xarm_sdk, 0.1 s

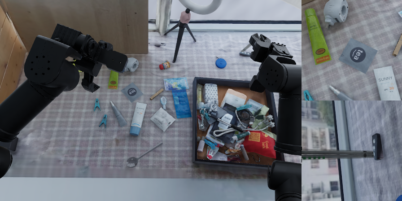R 740 -437 184, 85 -24 -48, 27 96 0, 12. L 574 152 199, 32 -6 -95, -87 38 -32, 108. Camera 155 3 863, 42 -2 -91, -1 -100 2
right.set_servo_cartesian([740.4, -436.6, 184.3, 179.9, 61.5, 164.3])
right.set_gripper_position(92)
left.set_servo_cartesian([573.7, 152.1, 198.7, -161.6, 3.6, -112.2])
left.set_gripper_position(850)

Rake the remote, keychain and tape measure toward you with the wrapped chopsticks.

right.set_servo_cartesian([728.9, -439.5, 185.9, 180.5, 61.4, 164.6])
right.set_gripper_position(0)
left.set_servo_cartesian([573.7, 152.2, 198.7, -161.6, 3.7, -112.1])
